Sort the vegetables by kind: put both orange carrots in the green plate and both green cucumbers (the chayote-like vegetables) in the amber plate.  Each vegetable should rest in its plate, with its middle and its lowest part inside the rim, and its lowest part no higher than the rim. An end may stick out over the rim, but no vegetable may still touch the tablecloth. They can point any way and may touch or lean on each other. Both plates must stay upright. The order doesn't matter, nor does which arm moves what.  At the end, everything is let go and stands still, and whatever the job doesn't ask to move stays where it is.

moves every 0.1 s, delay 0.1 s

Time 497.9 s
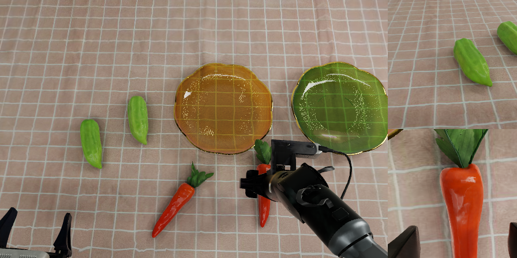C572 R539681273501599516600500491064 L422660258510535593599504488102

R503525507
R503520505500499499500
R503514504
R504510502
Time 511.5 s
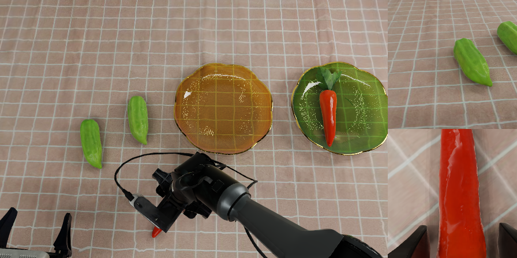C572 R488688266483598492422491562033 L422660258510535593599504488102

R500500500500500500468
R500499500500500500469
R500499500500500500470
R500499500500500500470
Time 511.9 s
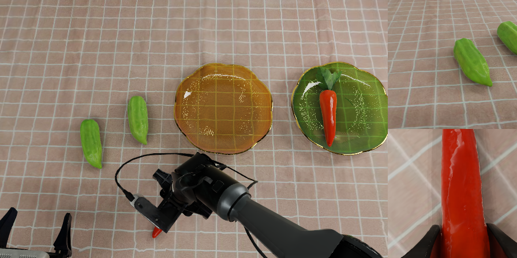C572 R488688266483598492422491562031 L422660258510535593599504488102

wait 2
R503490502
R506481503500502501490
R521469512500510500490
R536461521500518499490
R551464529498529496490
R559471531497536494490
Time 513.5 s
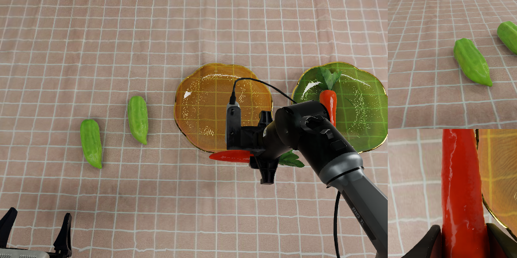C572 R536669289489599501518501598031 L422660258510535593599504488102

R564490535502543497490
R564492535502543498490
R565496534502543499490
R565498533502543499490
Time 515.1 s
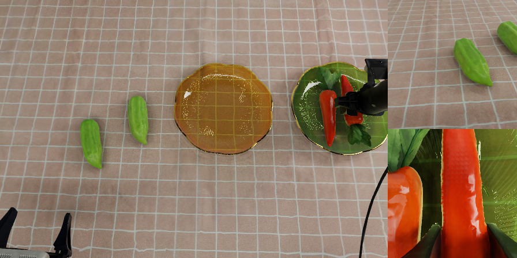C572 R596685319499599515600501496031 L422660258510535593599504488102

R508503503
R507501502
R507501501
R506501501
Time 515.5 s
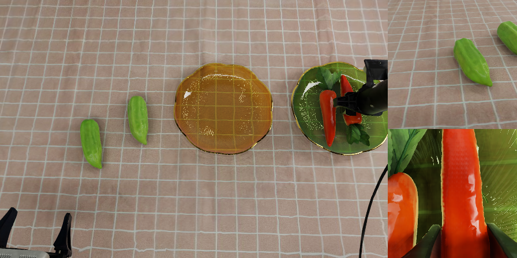C572 R596685319500599517600501496031 L422660258510535593599504488102

R506500501
R506500500
R506500500
R506500501
R507500501
R507500501
R506500501
R506500501
R507500501
R506500501500501499522 L501501503497500500476
R506500501500501499522 L502501506493500499476
R506488500501501499518 L505501513486500498487
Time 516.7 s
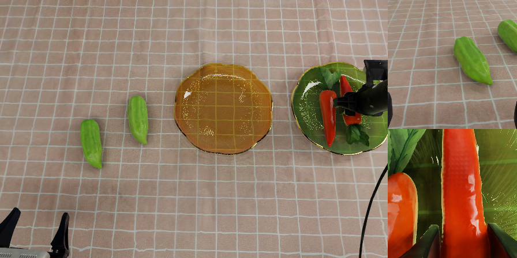C572 R596686319500599516600501496049 L422662259510539592599504488079

R506475500503501498500 L508498520481500496500
R503452495506501498500 L512497530475499495500
R501432491510502497500 L515498537470497495500
R491429473513502497500 L519502548467492495500
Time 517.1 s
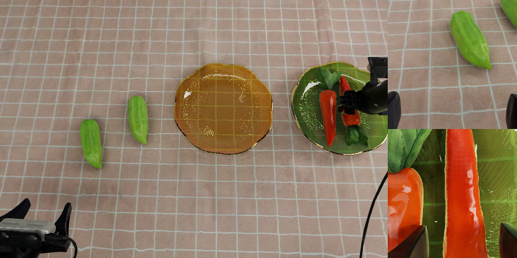C572 R596675318501598521600500496051 L425663266511563577599498488078

R483435455514502497500 L520506555465487497500
R473457438512502498500 L519511555469483501500
R468473432513502498500 L517512552474481504500
R464486429513502498500 L514513542480482506500
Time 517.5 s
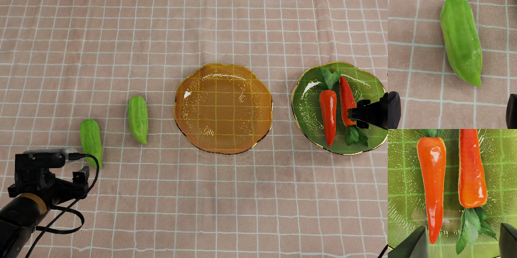C572 R588658299504594533600498494051 L433666284501587549600497504078

R464491428514501498500 L511511535484484507500
R468492436514500499500 L508509525488487506500
R473493443514499499500 L506508520491489506500
R479494455513499500500 L504506513494492504500
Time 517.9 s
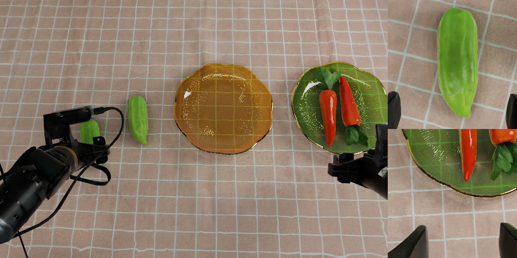C572 R574656276504589545600499494051 L436669294488593535598505520078

R482495462512499501500 L502505509496495503500
R487495473510499501500 L501502505497497502500
R490496479509499501500 L501501503
R495496487507499500500
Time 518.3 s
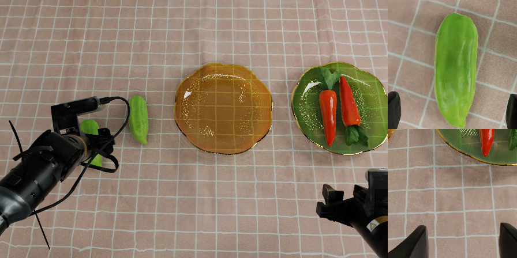C572 R568656265501584555600501496051 L437670296485594532597508523078

R497497491505499500500
R500497496503500499500
R500498499
R501498500
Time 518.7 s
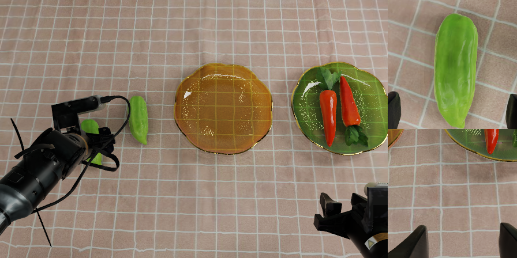C572 R566655262500581558600501497051 L437670296484594531597508524078

R503498500
R503498500
R503499500
R502499500
R503499500
R503498501
R503498501
R502498501
R502498501
R503498501
R503498501 L498507503501501500500
R503498501 L497514506
R503498501 L495525510502502500500
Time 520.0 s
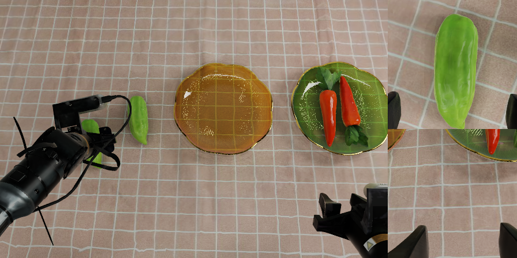C572 R566655262500581558600502497051 L437671297484594531597509523078

R503498501 L493534511502502500500
R503498501 L492535511
R502498501 L492532510501501499500
R502498501 L494525508
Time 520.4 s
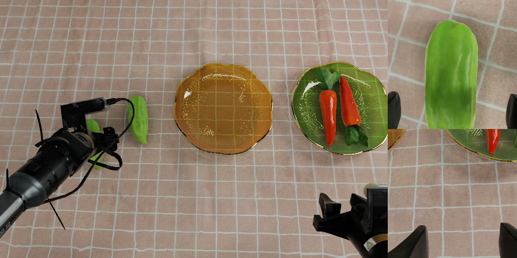C572 R566655262500581558600502497051 L436681301484593533597509521078

R503498501 L495521505499501499500
R503498501 L496515503
R503498501 L496511501
R502498501 L497506500
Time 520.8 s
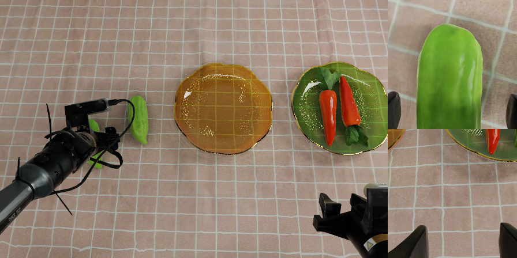C572 R566655262500581558600502497051 L435687302484593532597509521078

R503498501 L497504500
R503498501 L497503500
R503498501 L497503499
R502498501 L498502499
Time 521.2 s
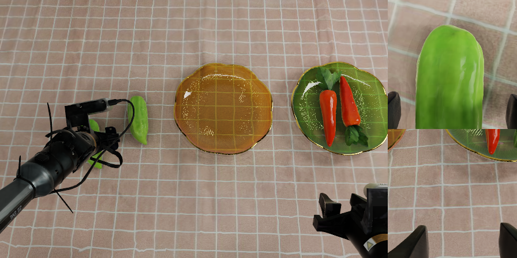C572 R566655262500581558600502497051 L435687303485593532597509521078

R502498501 L498502499
R503498501 L498502499
R503498501 L498502499
R503498501 L498502499
R502498501 L498502499
R503498501 L498502498
R503498501 L499502498
R503498501
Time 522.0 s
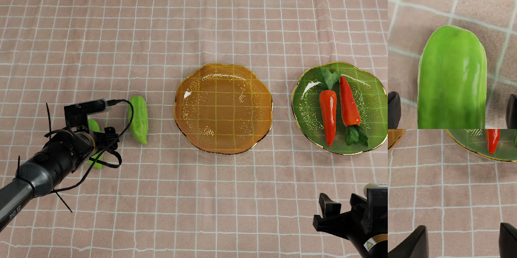C572 R566655262500581558600502497051 L434687302485594532598509520078

R502498501
R502498501
R503498501 L500500500500500500460
R503498501 L500500500500500500460
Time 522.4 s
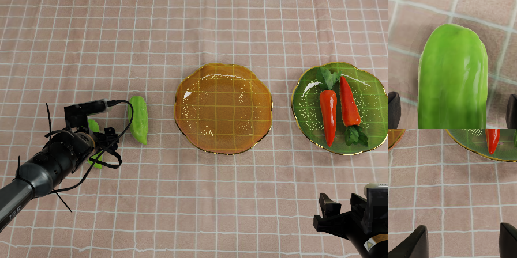C572 R566655262500581558600502497051 L434687302485594532598509520064

R503498501 L500500500500500500460
R502498501 L500500500500500500460
R503498501 L500500500500500500460
R503498501 L500500500500500500460
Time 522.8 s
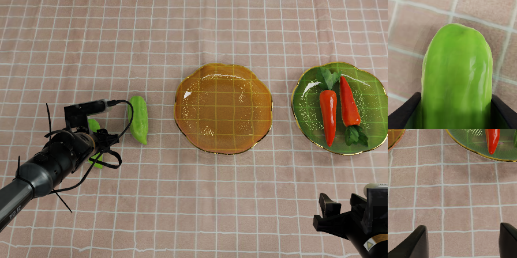C572 R566655262500581558600502497051 L434687302485594532598509520043

R503498501 L500500500500500500460
R502498501
R502498501
R503498501 L502490501502500500490
R503498501 L504481502503500500490
R503498501 L519467507505502498490
R503498501 L534456512506503497490
R503498501 L556455519504506495490
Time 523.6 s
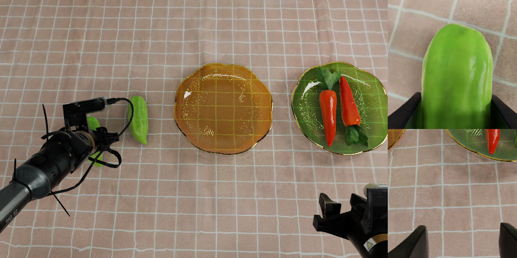C572 R566655262500581558600502497051 L438681304486592535598508519043

R502498501 L571459522502507493490
R502498501 L579469523500508492490
R502498501 L582480521497508492490
R503498501 L583488520497508493490
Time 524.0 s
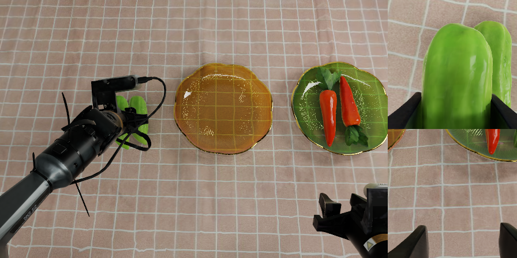C572 R566655262500581558600502497051 L461671312496592539599500510043

R503498501 L583491520497508493490
R503498501 L583497521498509492490
R503498501 L583501521498509491490
R503498501 L574511517499508492490
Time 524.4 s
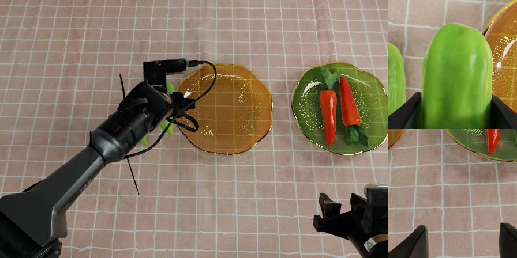C572 R566655262500581558600502497051 L488671320506593537600493501043

R503498501 L565518513499507493490
R503498501 L547524508499505495490
R502498501 L534525505499504497490
R502498501 L521521502499502498490
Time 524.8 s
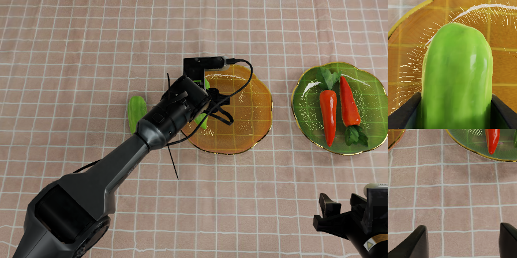C572 R566655262500581558600502497051 L504681324512593535599489495043

R502498501 L515515501
R502498501 L512506501500501497490
R502498501 L511501500501501497490
R502498501 L510497499501501497490
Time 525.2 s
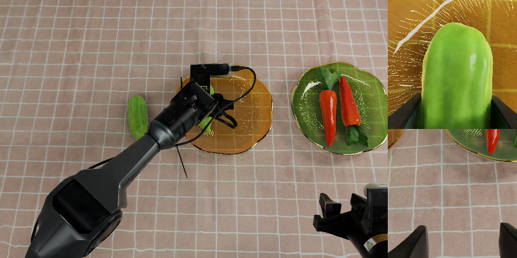C572 R566655262501581558600501497051 L505686324511593534599490494043

R502498501 L509496499500500497490
R502498501 L508497498
R502498501 L508496498
R502498501 L508496498
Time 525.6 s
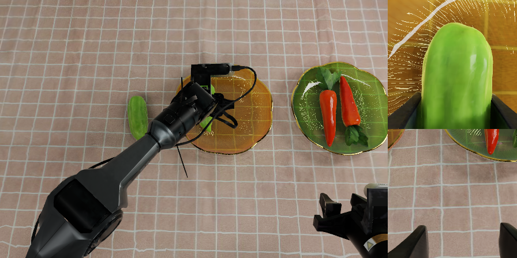C572 R567655262501581558600501497051 L506686325512593534599490494043

R502498501 L507496497
R502498501 L507496497
R501498501 L507496497
L507496497
L507496497
R501498501 L507496497
R502498501 L507496497
R501498501 L507496497
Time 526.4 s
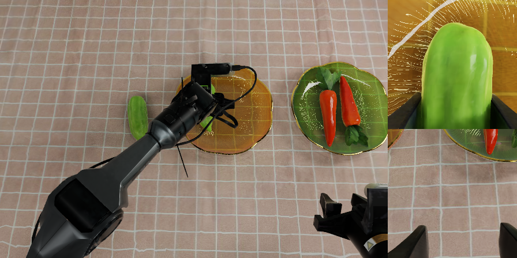C572 R567655262501581558600501497051 L506686325512593534599489494043

L507496497
L506496497
L504497497
L502498498
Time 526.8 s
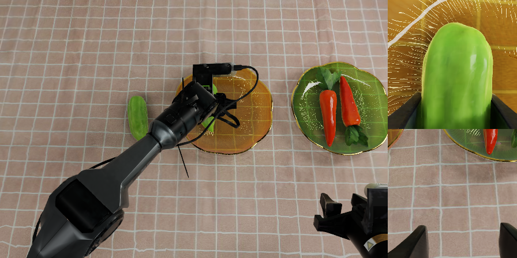C572 R567655262501581558600501497051 L508686324514593534599488494043

hold
hold
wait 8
L500499501501500500522
L500499501501500500522
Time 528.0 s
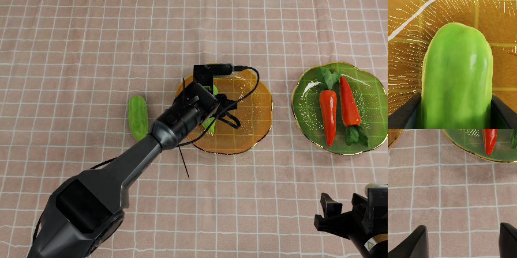C572 R567655262502581558600500497051 L508686324513593534599488494045

L500499501501500500519
hold
hold
hold
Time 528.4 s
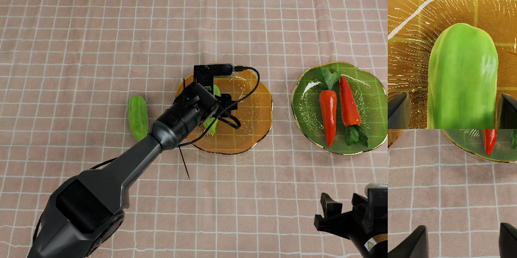C572 R567655262502581558600500497051 L508686324513593534599488494064

hold
L498490500
L495481500
L485466497501499500500
L476456494502498501500
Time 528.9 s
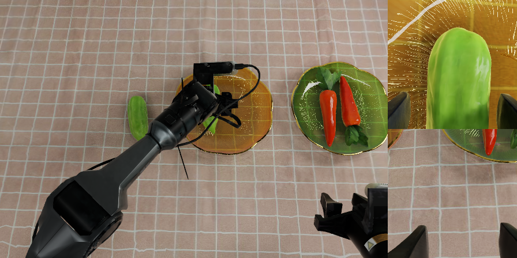C572 R567655262502581558600500497051 L508681324515593535599487494064

L458459487502496504500
L443467482501493506500
L431484479501491509500
L427495479502490509500
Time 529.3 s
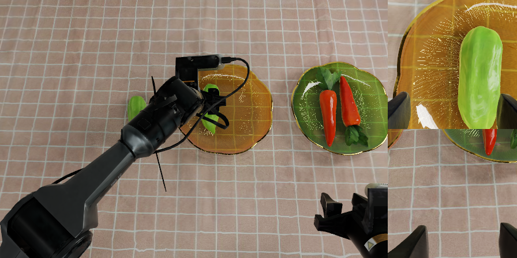C572 R567655262502581558600500497051 L494667318509592538600490499064

L434503482503491508500
L441507484503492506500
L452509488503494505500
L460509490502495504500
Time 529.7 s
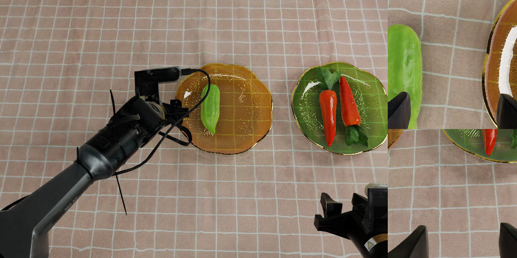C572 R567655262502581558600500497051 L474668312500591541600497507064

L469508494502496503500
L475508496501497503500
L481506498501498502500
L485505499
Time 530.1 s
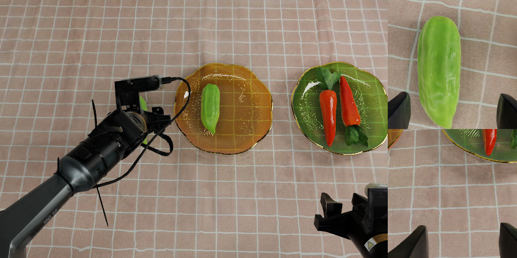C572 R567655262502581558600500497051 L466670309496591542599499510064

L490504500
L493503500
L494502501
L494502501
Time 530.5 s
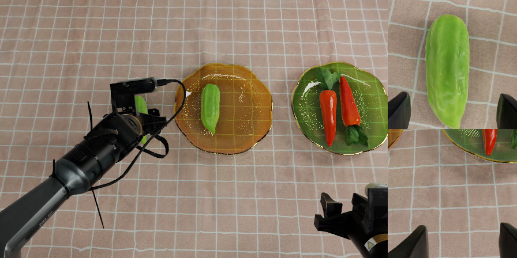C572 R567655262502581558600500497051 L465670309496591542599499511064

L494502501
L495502501
L494502501
L494502501
L494502501
L494502501
L494502501
L496502501
L497502500
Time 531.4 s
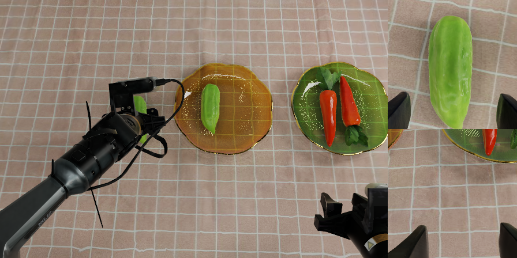C572 R567655262502581558600500497051 L464670309496590542599499511064

hold
hold
hold
hold
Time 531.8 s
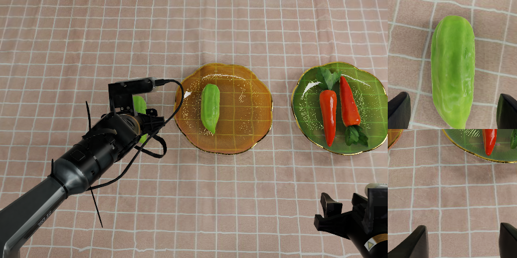C572 R567655262502581558600500497051 L464671309495590542599500511064

L499507504500499501514
L498514508500499501514
L498525513500499500508
L497534516
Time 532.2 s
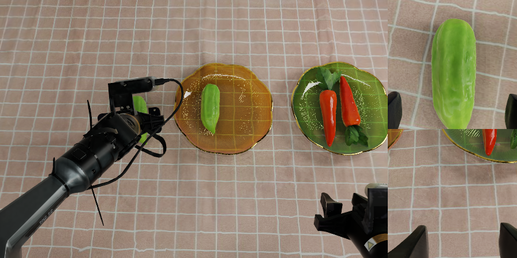C572 R567655262502581558600500497051 L463673311495590543599500512078

L497535515
L498533513
L498527510
L499522509
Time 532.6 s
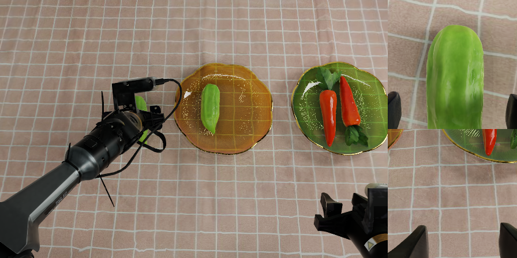C572 R567655262502581558600500497051 L463683316495590543599500512078

L499516506
L500512504
L500508503
L501505502
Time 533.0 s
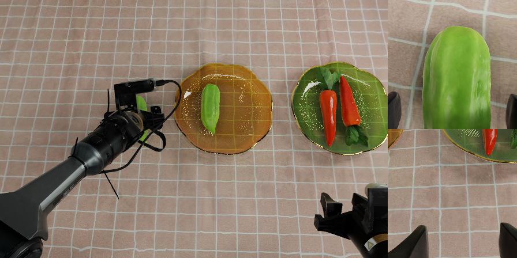C572 R567655262502581558600500497051 L462686317495590543599500512078

L501504501
L501504501
L501504501
L501504501
L501504501
L501504501
L501503501
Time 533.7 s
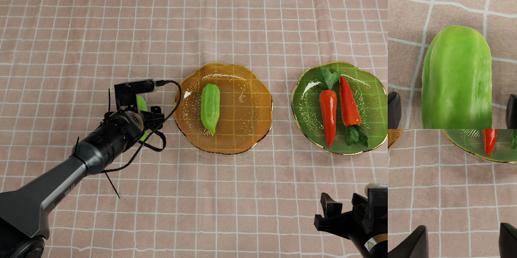C572 R567655262502581558600500497051 L462687317495590542599500512078

hold
L501499502
L501498502
L501498501
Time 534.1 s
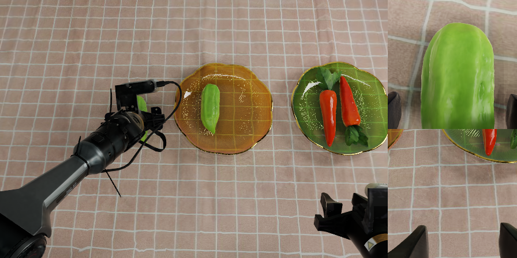C572 R567655262502581558600500497051 L462688317495591542599500512078

hold
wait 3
L500499501500500500460
L500499501500500500460
L500499500500500501460
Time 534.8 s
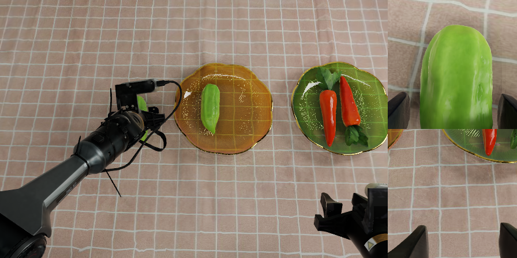C572 R567655262502581558600500497051 L462687318495590542599500512048

L500500499500500501460
L500500499500500501460
L499501499499500500460
L499501499499500500460
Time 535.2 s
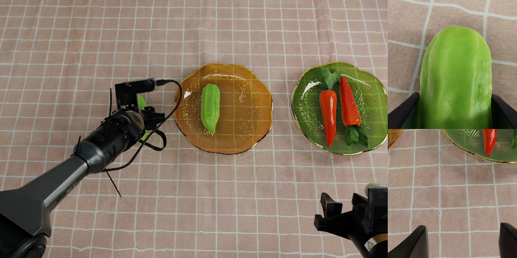C572 R567655262502581558600500497051 L462687318495590543599500512046

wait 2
L502491499501501500490
L504481499
L520467498503507500490
L534454498503513499490
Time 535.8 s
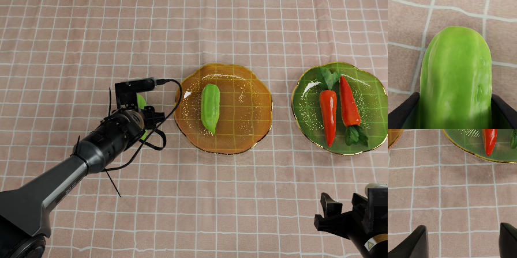C572 R567655262502581558600500497051 L463684319494590544599501511046

L558455496501523500490
L574461494499531501490
L583473492497537502490
L586485490496539503490
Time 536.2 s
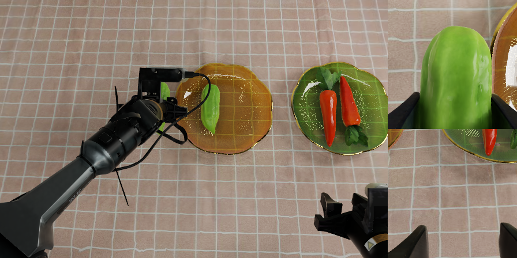C572 R567655262502581558600500497051 L485669319509588546598500481046

L587498489497540502490
L587505489498541502490
L577515489499537501490
L566523490500532501490
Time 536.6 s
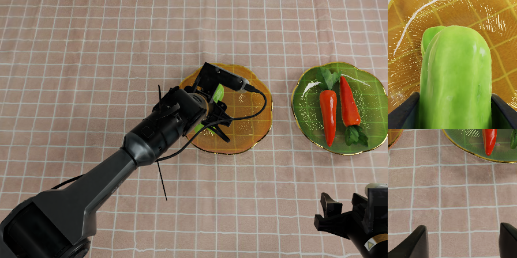C572 R567655262502581558600500497051 L512670317526589537581501441046

L546530491499522501490
L531533493498515501490
L518528494498508501490
L511522496499505500490
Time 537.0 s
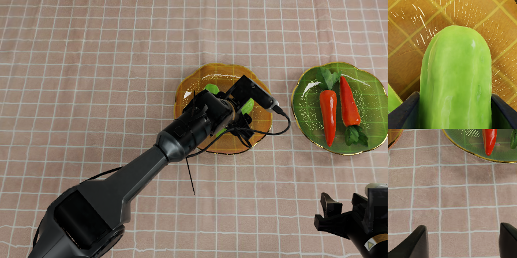C572 R567655262502581558600500497051 L523682315530591530568502426046

L508512496
L508506497
L506504496
L505504495
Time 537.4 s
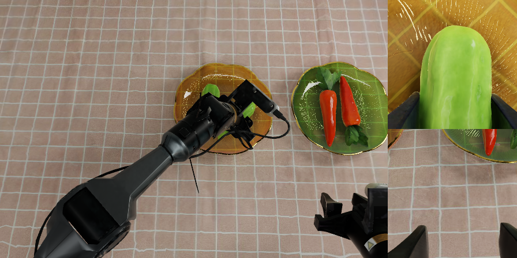C572 R567655262502581558600500497051 L525684316531590530567502426046

L504503494
L504503494
L504502494
L504502494
L504502494
L503503494
L503502494
